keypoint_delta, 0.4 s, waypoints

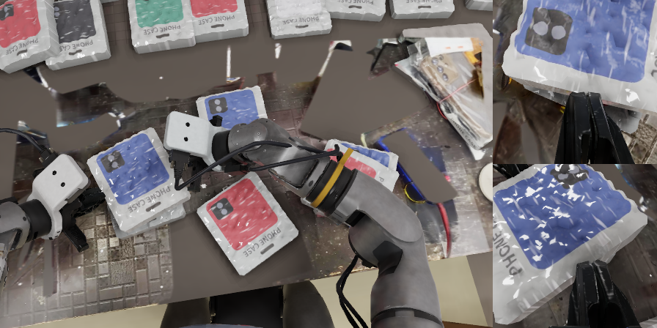R -114 608 203, -79 61 7, 9 0 100, 0. L -215 610 146, 50 73 46, 69 -2 -72, 0. Camera 674, 0 95 30, 100 0 0

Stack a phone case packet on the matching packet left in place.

R497500497498498494497498494 L502496501505497503505497503
